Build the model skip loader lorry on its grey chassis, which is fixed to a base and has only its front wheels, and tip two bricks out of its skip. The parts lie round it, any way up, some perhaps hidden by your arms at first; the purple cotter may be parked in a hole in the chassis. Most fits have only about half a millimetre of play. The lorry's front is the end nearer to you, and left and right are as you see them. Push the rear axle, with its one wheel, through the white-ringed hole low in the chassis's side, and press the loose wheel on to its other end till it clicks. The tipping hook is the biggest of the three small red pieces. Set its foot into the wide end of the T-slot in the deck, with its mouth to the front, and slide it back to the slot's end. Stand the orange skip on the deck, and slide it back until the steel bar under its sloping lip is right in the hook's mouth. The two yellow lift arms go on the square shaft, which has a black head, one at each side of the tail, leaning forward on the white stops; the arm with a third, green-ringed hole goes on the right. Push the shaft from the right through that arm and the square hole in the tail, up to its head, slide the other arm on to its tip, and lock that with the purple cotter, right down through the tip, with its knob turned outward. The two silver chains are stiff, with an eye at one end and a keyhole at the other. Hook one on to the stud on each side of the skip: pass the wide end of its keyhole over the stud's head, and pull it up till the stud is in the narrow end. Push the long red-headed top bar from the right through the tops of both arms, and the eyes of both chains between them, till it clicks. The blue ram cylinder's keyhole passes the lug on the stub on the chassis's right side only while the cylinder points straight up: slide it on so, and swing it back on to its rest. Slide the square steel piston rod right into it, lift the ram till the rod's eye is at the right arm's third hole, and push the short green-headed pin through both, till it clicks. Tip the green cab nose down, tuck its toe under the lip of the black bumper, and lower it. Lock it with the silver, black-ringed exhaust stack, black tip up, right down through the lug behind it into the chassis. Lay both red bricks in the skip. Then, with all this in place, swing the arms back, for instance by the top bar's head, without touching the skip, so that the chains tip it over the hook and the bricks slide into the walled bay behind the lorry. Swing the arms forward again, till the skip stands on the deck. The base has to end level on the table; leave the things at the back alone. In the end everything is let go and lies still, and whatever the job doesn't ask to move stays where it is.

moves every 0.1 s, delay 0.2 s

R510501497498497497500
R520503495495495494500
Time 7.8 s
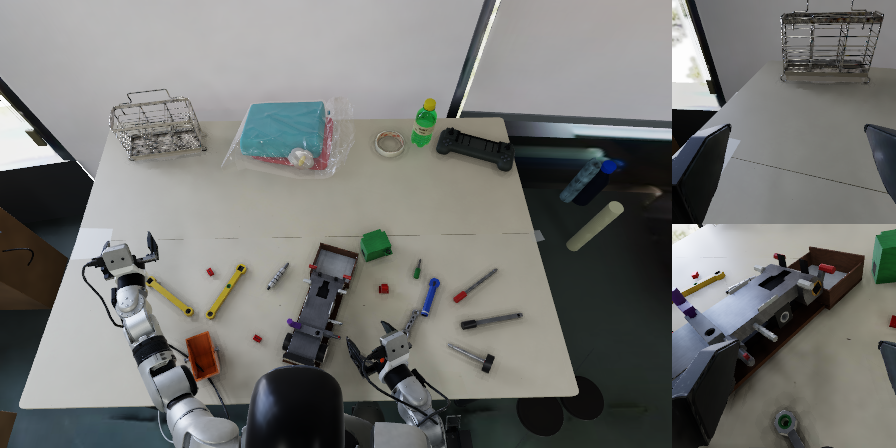C562 R517728307451529582587519545084e548717226 L385716357469510595595504531084e426709274

R535505491492492490500
R546506489489490487500
R557506487488488484476
R564505487487487483476
R568504487487488483487
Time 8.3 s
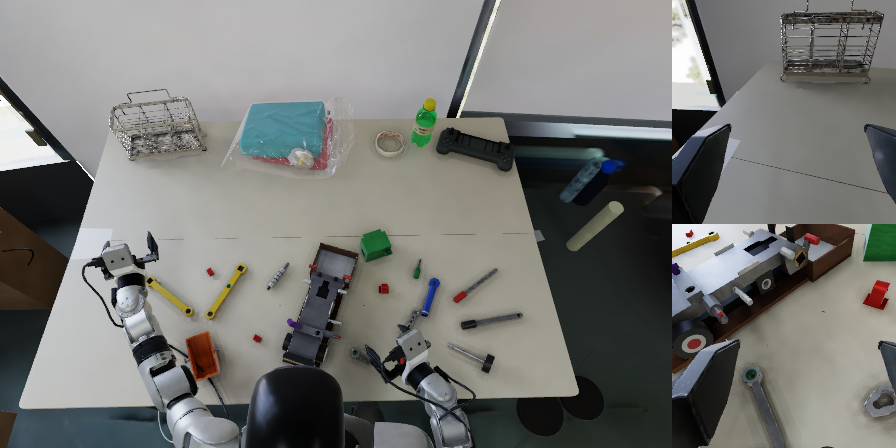C562 R529730304447544572583511555079e557711227 L385716357469510595595504531084e426709274

R571502488488488482500
R572503488489487481500
R572503488489487480500
R568503488489488481500
R562502488490489482500
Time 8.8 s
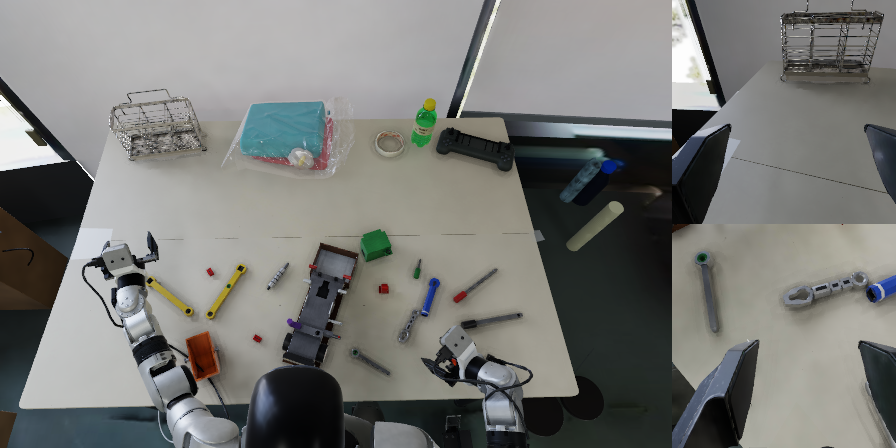C562 R556733298447571547570504572060e569696232 L385716357469510595595504531084e426709274

R556502488491490484500
R553502488491491485500
R546501490492493487500e505485525
R541501490493494489500e504487524
R531499491495496492500
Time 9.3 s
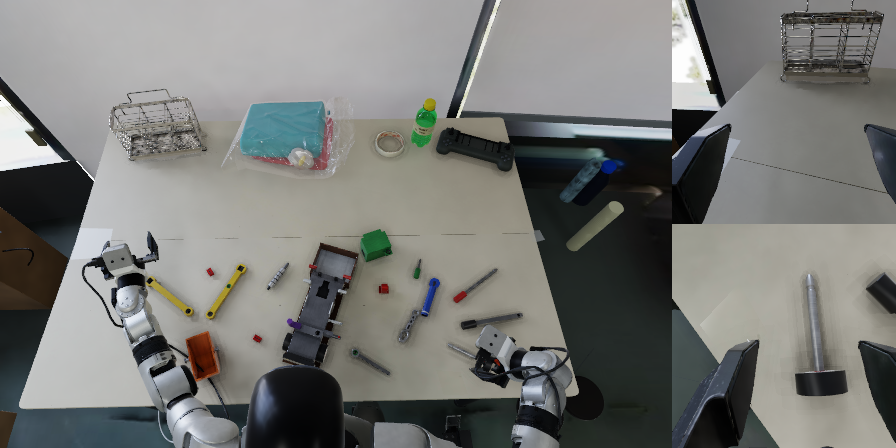C562 R579735294460588527555499583060e573689242 L385716357469510595595504531084e426709274

R524498494497498494500
R516498494497499496500
R511496498499500497500
R507495499
R506495501
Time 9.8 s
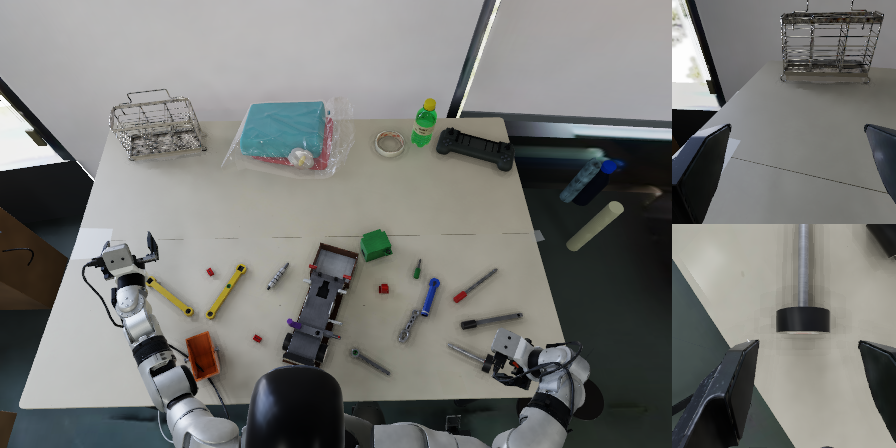C562 R588736291466592518548500588060e573687249 L385716357469510595595504531084e426709274

R505495502
R505494503501502498500
R504495501
R503497501
R501498502
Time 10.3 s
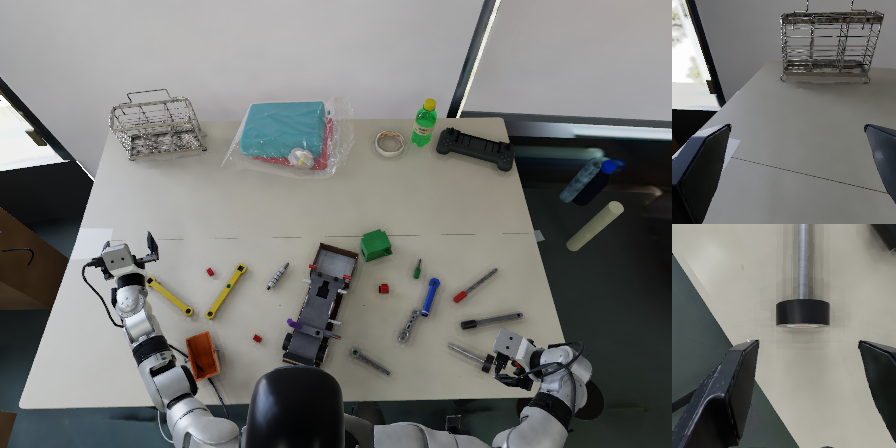C562 R590736291468593518549500587060e573687250 L385716357469510595595504531084e426709274

R501499502
hold
hold
hold
hold
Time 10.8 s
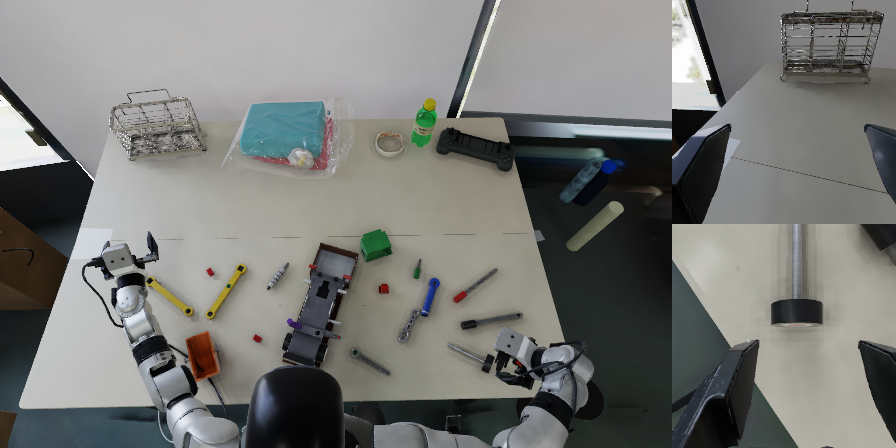C562 R590735292468593519549499587060e573687250 L385716357469510595595504531084e426709274

R497504497500500501500
R494507496500499503500
R491512501501499503500
R491514505502500503500
R493515504
R494513502e500500502
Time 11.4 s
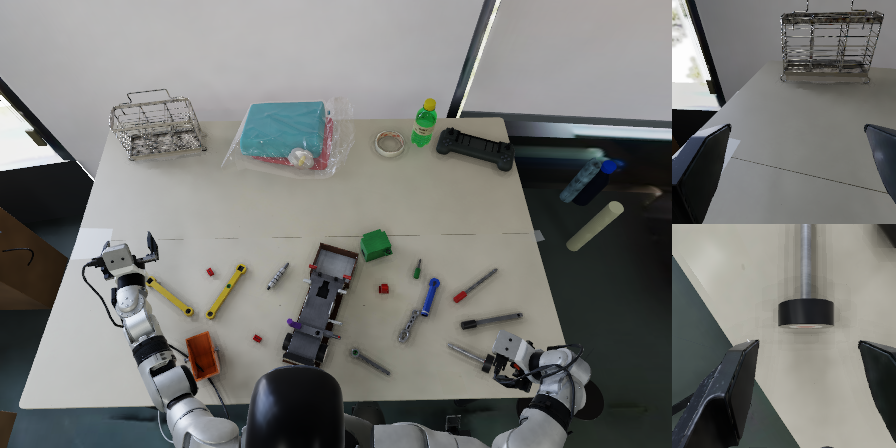C562 R589738291467592519549500587060e573688249 L385716357469510595595504531084e426709274

R495511502e500498503
R494509502
R494509503
R495508503
R495509503
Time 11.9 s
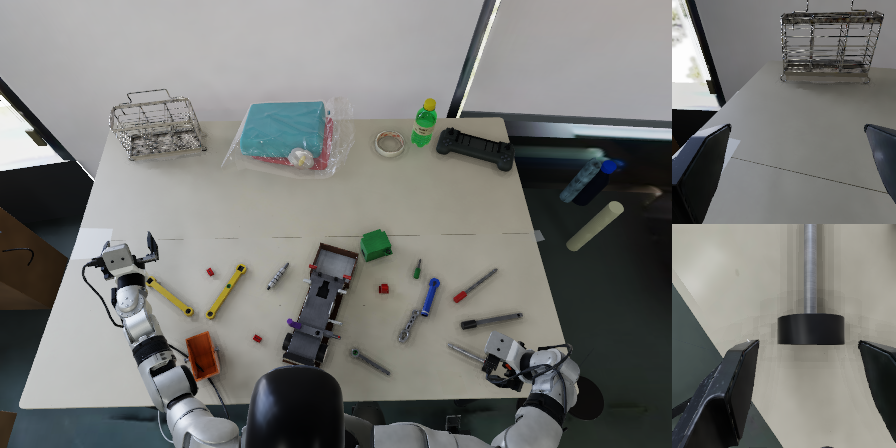C562 R587742291467593518549501587060e573689250 L385716357469510595595504531084e426709274

R496507502
R498504501500500500460
R498502500500500500460
R498502500500500501460
R498501499500500501461
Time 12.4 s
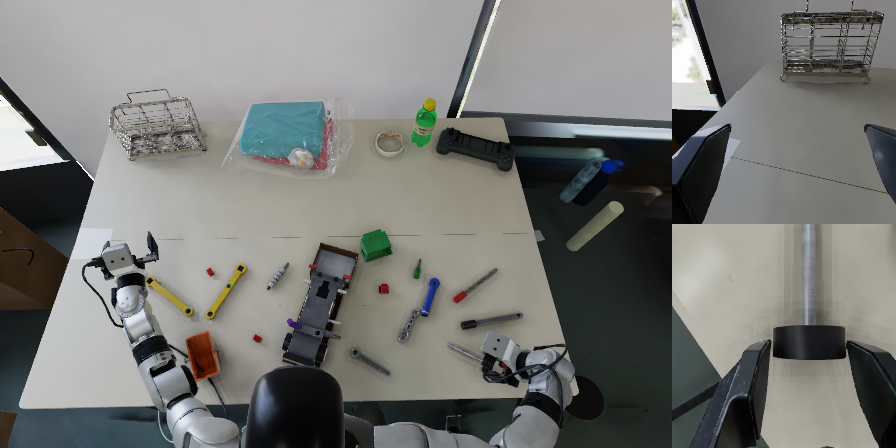C562 R586745292467592519549500587043e573690250 L385716357469510595595504531084e426709274

R498502499500500501461
R498501499500500501461
hold
R499501499
hold
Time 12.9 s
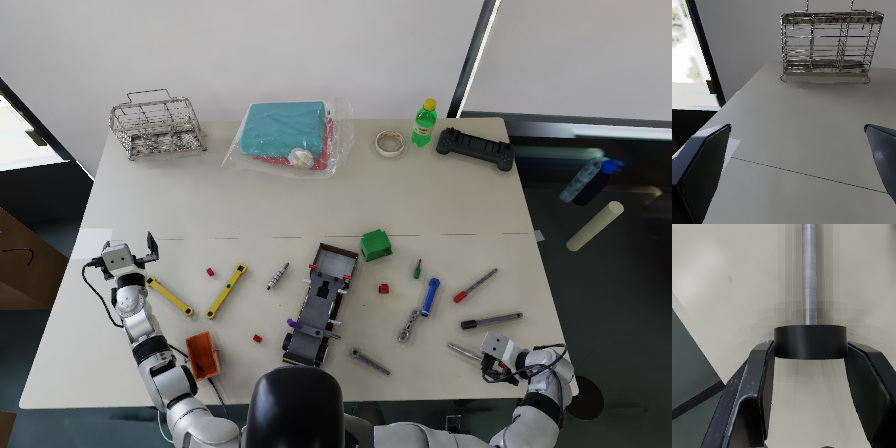C562 R586745292467592519549500587040e573689250 L385715357469510595595504531084e426709274

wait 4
R498490500
R497479500
R481472506499499501490
R466469517501498502490
R445476523500496505490
R435481528500496507490
R434486528499496507490
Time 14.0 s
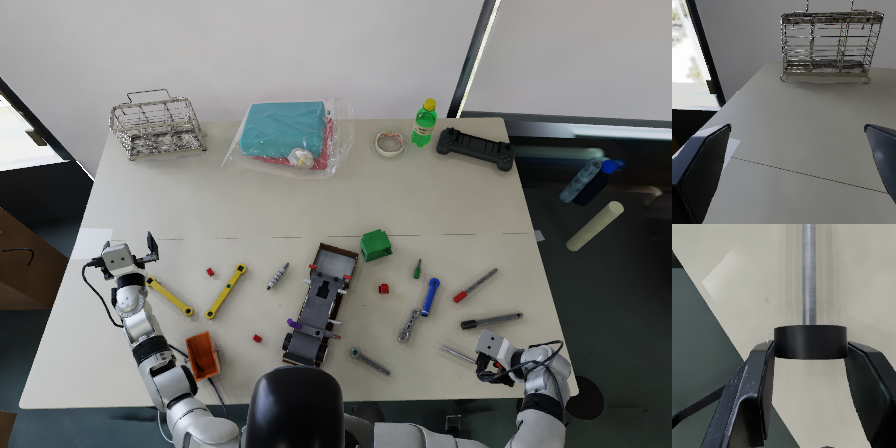C562 R578738291464592513549507587040e573682248 L385715357469510595595504531084e426709274

R439491523496497506490
R447497518494497506490e499504525
R453503512491498506490
R455511510489498506490
R456514512488496505490
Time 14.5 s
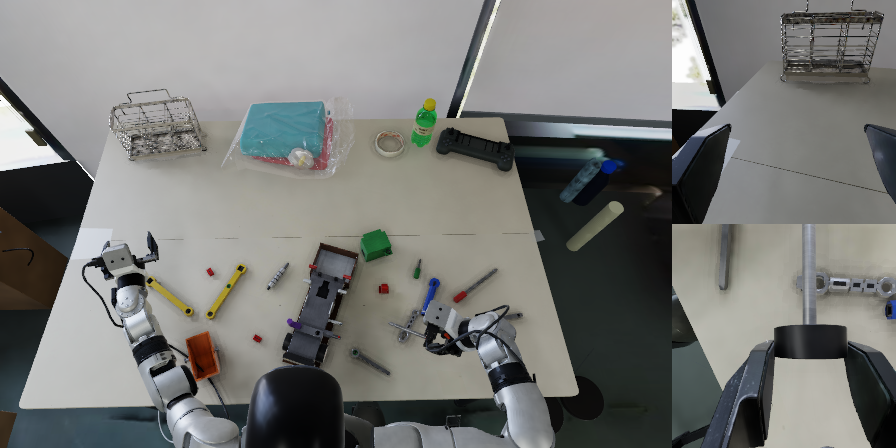C562 R550731303452587509541513590040e572679256 L385715357469510595595504531084e426709274

R462517520489496505490
R467521525489496506490
R483521522492497504490
R494518519495498502490
R496511516
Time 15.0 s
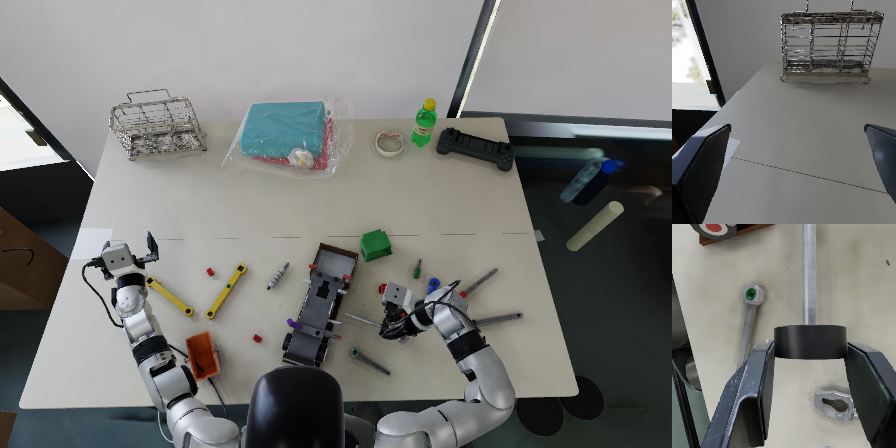C562 R528738311438578490530535589040e566694272 L385715357469510595595504531084e426709274

R489505516
R493500512
R499497509503500498490
R503496507503500498490
R501495507503500499490
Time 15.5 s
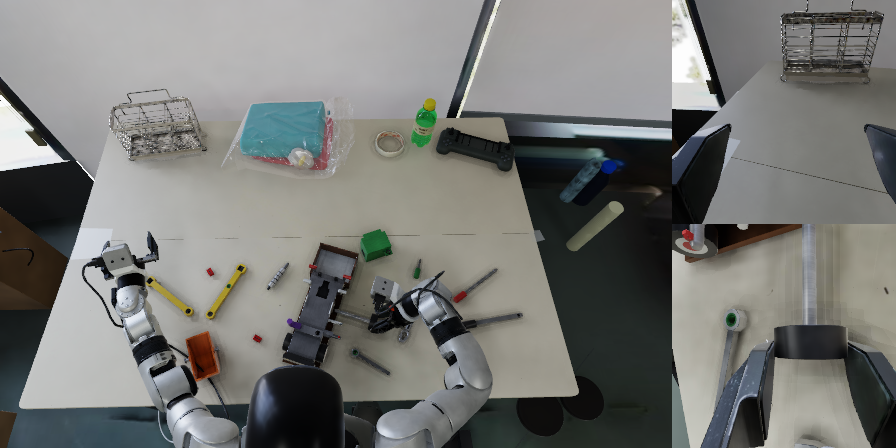C562 R523743314437576485528540587040e561698279 L385715357469510595595504531084e426709274

R501495507504500499490
R501494507504499499490
R501495506503500499490
R501497504
R501499502
